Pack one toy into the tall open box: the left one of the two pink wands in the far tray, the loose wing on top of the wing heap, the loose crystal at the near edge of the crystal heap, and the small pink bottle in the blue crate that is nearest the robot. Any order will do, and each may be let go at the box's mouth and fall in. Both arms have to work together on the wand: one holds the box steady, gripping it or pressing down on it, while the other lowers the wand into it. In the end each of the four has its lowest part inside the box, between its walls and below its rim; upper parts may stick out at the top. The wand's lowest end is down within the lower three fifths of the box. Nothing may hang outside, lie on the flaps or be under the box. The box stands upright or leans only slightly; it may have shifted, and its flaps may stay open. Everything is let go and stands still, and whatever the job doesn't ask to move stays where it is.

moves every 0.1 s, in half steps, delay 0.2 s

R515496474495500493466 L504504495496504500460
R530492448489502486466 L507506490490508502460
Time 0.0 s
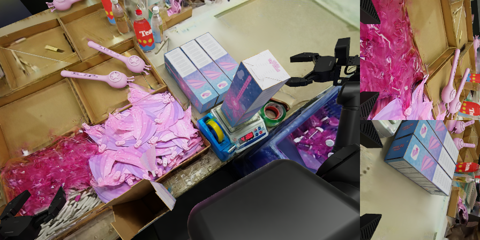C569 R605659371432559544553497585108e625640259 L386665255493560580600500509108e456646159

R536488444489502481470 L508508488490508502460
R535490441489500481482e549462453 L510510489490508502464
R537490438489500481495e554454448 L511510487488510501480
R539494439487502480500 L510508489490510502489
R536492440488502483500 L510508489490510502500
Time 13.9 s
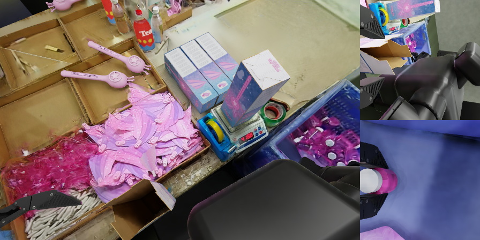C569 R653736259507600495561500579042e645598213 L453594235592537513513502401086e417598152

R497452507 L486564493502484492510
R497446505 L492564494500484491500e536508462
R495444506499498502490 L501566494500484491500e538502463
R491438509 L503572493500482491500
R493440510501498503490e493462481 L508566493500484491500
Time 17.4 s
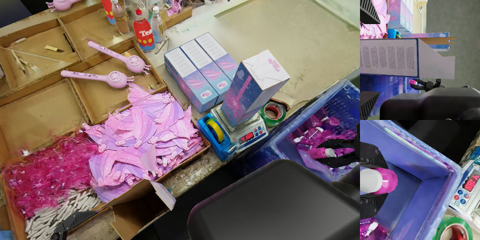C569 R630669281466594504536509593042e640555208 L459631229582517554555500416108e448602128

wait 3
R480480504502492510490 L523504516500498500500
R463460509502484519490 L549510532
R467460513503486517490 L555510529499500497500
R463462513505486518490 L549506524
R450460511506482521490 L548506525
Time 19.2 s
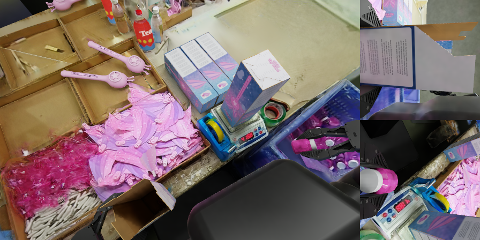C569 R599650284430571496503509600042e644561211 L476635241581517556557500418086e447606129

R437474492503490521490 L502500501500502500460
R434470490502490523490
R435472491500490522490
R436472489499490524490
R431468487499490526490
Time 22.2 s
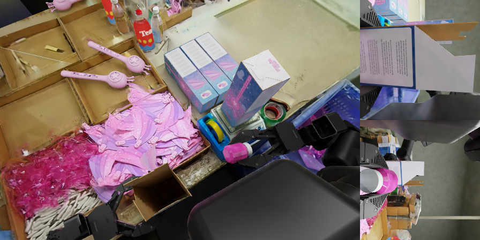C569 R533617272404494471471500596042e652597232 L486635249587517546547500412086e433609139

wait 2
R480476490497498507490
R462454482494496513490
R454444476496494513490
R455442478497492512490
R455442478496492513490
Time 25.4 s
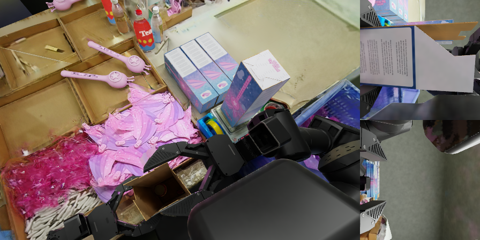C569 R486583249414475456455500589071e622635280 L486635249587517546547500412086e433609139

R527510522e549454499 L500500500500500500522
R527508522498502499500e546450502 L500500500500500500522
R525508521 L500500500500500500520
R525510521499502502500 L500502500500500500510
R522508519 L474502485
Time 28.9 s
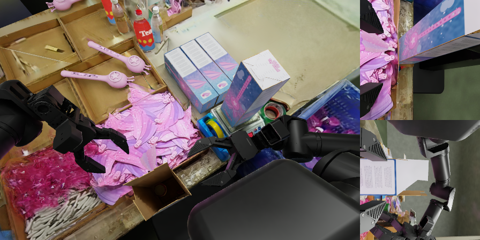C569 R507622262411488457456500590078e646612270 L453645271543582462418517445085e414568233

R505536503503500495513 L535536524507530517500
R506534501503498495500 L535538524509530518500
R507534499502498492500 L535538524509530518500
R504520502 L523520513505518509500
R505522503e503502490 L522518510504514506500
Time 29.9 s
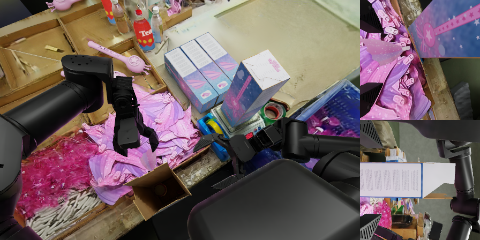C569 R509634262411497455455500589108e646613268 L464659280506593462402499483085e430569252

R504512502502500496500 L514514507503510504500e506518510
R504510502 L511510505501508503500e502522505
R502508501 L512510503501506503500
R502508501 L509510504503504504500
R504508502 L509510504501506503500
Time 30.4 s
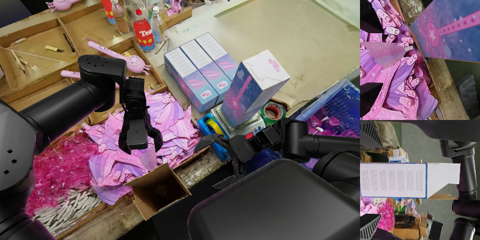C569 R510637262411499455455500589108e646612268 L466661282499593464401495490085e432571254

R502508501501500498500 L510510503501506503500
R502506501 L505508503e497518501
R501504503 L503504499e492518498
L504504497
hold
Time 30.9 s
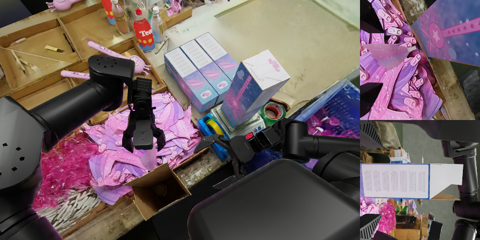C569 R510638261411499455455500589108e646613267 L468663283495594466401492494085e433573255

hold
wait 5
L499524488499502502500
L498550477
L500560467497500501500
L499560466496500503500
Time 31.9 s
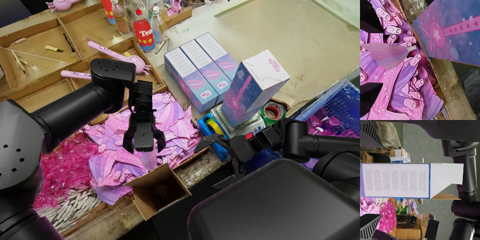C569 R510638262411499455455500589108e646612267 L468666282494594466401491494085e432575255

L500544478e491540496
L500528487e493536497
L504520497
L502516501
L501508503498500499460
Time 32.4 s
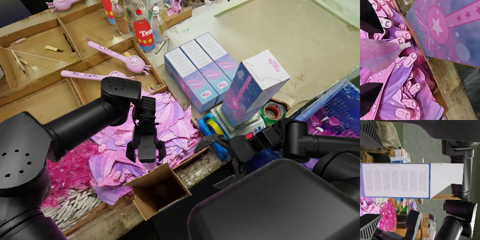C569 R510638262411499455455500589108e646612267 L467678277492593465401490495085e430583254

L501502503498500499460
L500500500500500500460
L496504500502500501460
L496504500500500500460
L496502500499500502460
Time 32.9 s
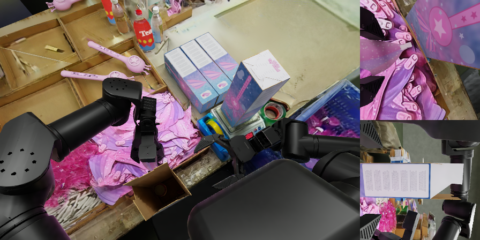C569 R510638262411499455455500589108e646612267 L468679277493593465401491495064e430584254

L493478501
L490452502
L492436507
L492436507
L493438505e488464488
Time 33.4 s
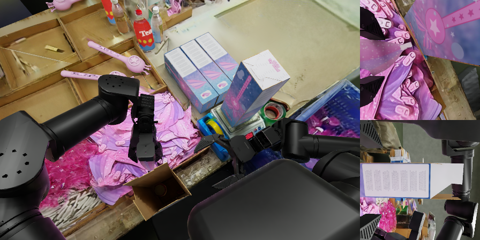C569 R510638262411500455455500589108e646612267 L466673277492593464401490495064e430581253

L491438505
L498460504
L500484504
hold
hold
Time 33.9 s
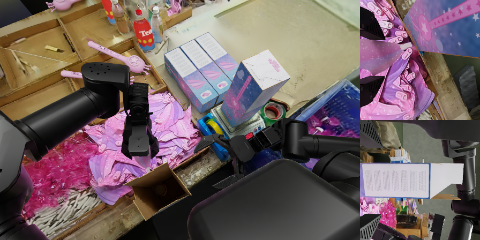C569 R510638262411500455455500589108e646612267 L465661278492593464401490495064e428573251

hold
L501468498495488493490
L499438497489474486490
L489456504495480493490
L490458502493482492490e500468491
L497440496486474487490e499460488
L488458506494482495490
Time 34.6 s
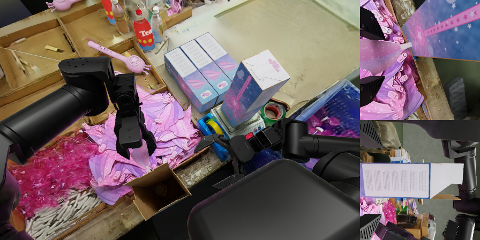C569 R510638262411500455455500589108e646612267 L465652277505591458402497483064e426570249

L488458501495482493490
L496438498488474488490
L490458502493482492490e501470489
L493460501493482492490e504468491
L493440497487474489490
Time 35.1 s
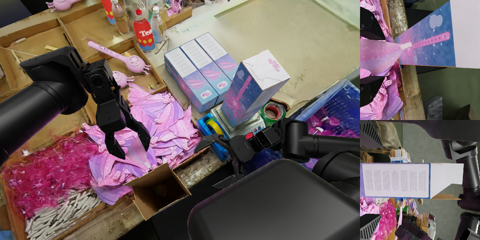C569 R510638262411500455455500589108e646613267 L465638277523585452407504464064e424564245

L491458500492482494490
R477500489 L494458499493482492490
R455500478 L498438499488474488490e490474475
R466490479 L494458499493482492490e499474484
R467488482501498503500 L493460497492482494490
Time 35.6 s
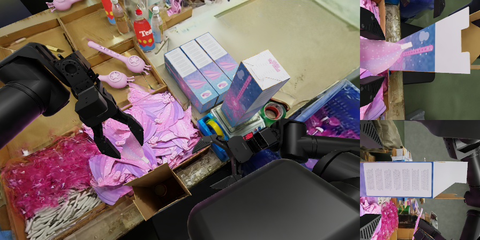C569 R508640261411501455455501589108e645615267 L464625276540577450416509446064e423559241

R456494476 L497440496486474487490
R467490482 L495456497493482492490
R473490482 L496458498493484492490
R468496480 L499438497486474487490
R477492484 L495456497491482491490
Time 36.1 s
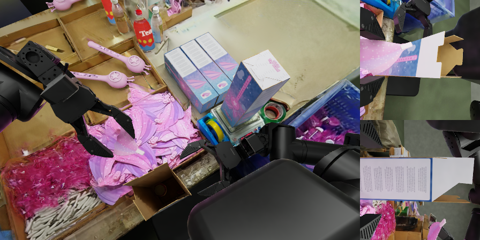C569 R499639257411501454454500589108e640624265 L463613276555569453428510432064e420554234

R477490484 L495456496493484492490
R469494481 L499438497488476488490
R477492484 L494456499493482492490
R477492484e477528484 L495456497491484491490
R468496480 L499438497485476486490
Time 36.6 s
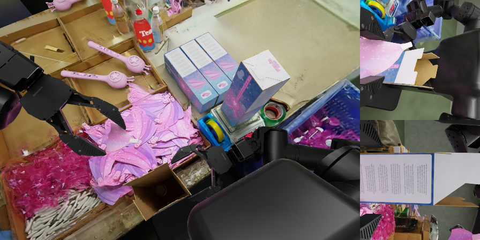C569 R492639253411501454454500589108e635631263 L463598276571559460445510417064e417550225

R477490482 L498452499492484489490
R493490492498498504460 L503454493493486488490
R497494496499498502460 L507438490488478483490
R499496497499498502460 L513432482486474478490
R500498496499500502460 L523438471485476475490
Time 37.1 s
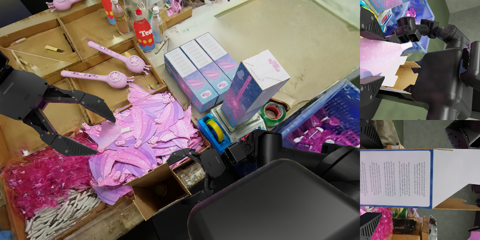C569 R488639251411500454454500589098e632635261 L463587275582547468461506408064e413550216

R500498496500500500460 L535452459485484475490
R499496497498500499460 L542460454488488474490
R499496497500498500460 L533476465492494480490e481532448
L534486461493498481490e479542456
L549488455496498476490
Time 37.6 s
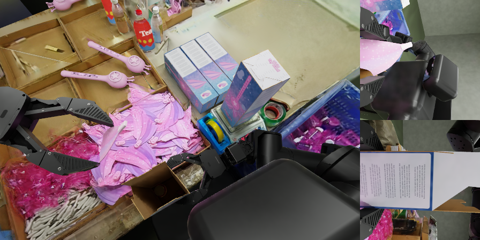C569 R488638251411500454454500589086e631635261 L470573267595524479478501402064e409552200

L551490449494500475490
L549494448493502477490
L552498447494502475490
L551500449494502475490
L540526459496502480490
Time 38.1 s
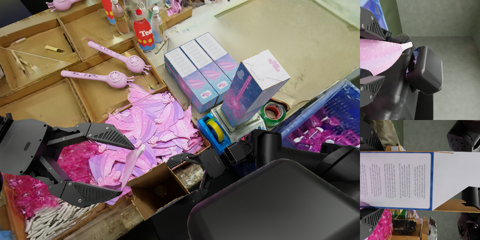C569 R488638251412500453453500588086e631635261 L481571256598503479479501402064e405562189

L531552468496500485490
L519544480494500490490
L508548493495500496490
L503562499
L499550502
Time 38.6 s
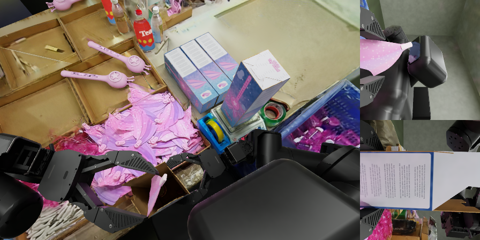C569 R488638251412500453453500588086e631635261 L489579248597490479479501402064e403571185

L498520504498500499524
L500506504500500500524
L501502503500500500521e498508499
L500502500500500500510e500510496
hold
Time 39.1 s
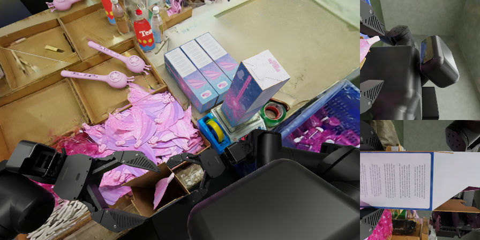C569 R488638251412500453453500588086e631635261 L490586248597489478478501402085e403573188

hold
hold
hold
L477484511505494507500
L454468522509490513500
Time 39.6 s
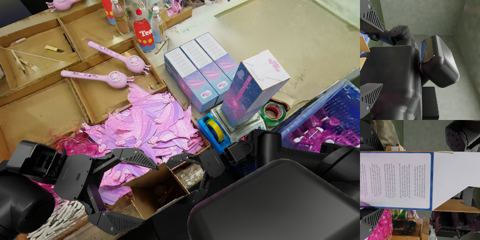C569 R488638251412500453453500588086e631635261 L490587248597489479479501402088e403573187

L442458528512490517500
L444468533515488520466
L442478541516486521466
L453486533514488518473
L456500536513488520490
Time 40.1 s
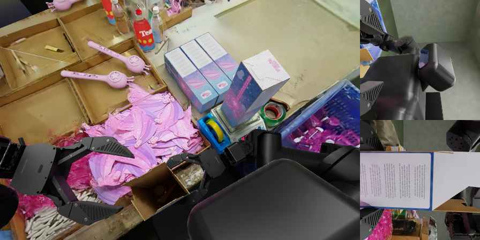C569 R488638251412500453453500588086e631635261 L476580255599506488488508401064e404572182

L453510546516486523500
L465508536512490517500
L465508536512490517500
L456514545514486522500
L465508536510488516500
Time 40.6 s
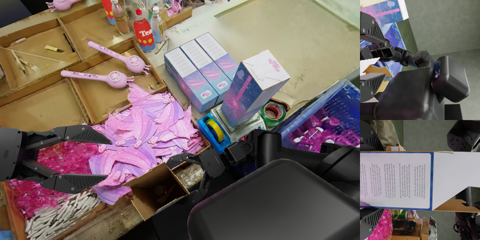C569 R488638251412500453453500588086e631635261 L466582264597524499495517402055e404568184

L465508536512490517500
L456514545514486522500
L465508536510490516500
L467512535512490517500
L462524546514486522500
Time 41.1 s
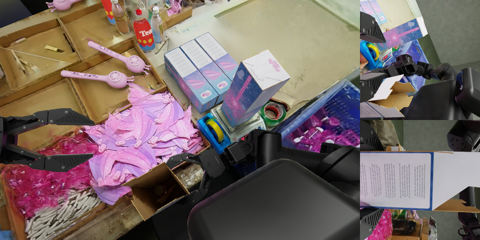C569 R488638251412500453453500588086e631635261 L457585274592538512502527404055e404565186

L468518538510490516500
L469520536510490516500
L464530547513488520500
L470524539510490516500
L470530539510490516500
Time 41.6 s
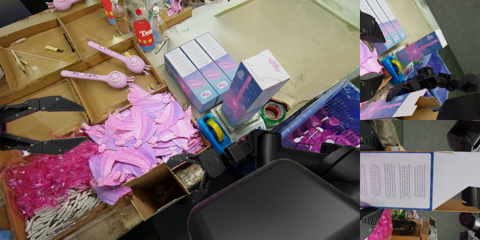C569 R488638251412500453453500588086e631635261 L448590285582551526506538408055e405563189

L467536546513488520500
L472534540510490516500
L475536539510490516500e497508510
L471544546511488519500
L475540543510488516500
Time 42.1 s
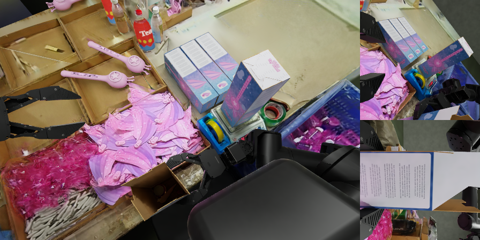C569 R488638251412500453453500588086e631635261 L440598296569560540508549413055e405561192

L475542541510490516500
L475548543509490518500
L476550544509490518500
L477552542510490516500
L477554542510488516500
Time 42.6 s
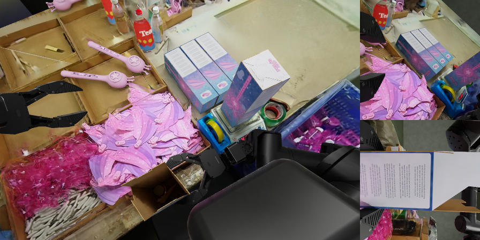C569 R488638251412500453453500588086e631635261 L432610309552566554507560421055e405562196

L479556543507488517500
L484556541507490517500
L483558540509490518500
L483558540508490515500
L484558541508492515500
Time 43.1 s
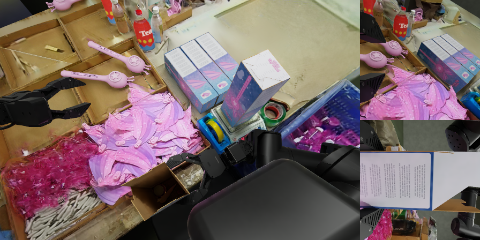C569 R488638251412500453453500588086e631635261 L426622320536566565505569427055e405561200

L483560540507492517500
L484560539507490517500
L485558540510490516500e499516529
L485560540510490516500e500520531
L487558540508490515500
